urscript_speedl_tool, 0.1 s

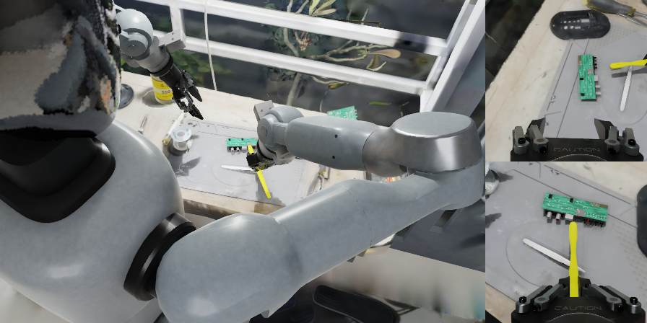R 53 933 665, -11 94 33, 96 1 29, 12. L -107 861 817, 46 88 4, 10 0 -100, 68. Camera 984, 1 80 59, 100 -1 0

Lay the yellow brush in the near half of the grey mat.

speedl(in_tool([0.024, -0.076, 0.000, 0.30, 0.06, -0.71]), a=5) # right
rq_move(255) # right
speedl(in_tool([0.000, 0.000, 0.000, 0.00, 0.00, 0.00]), a=5) # left
rq_move(84) # left
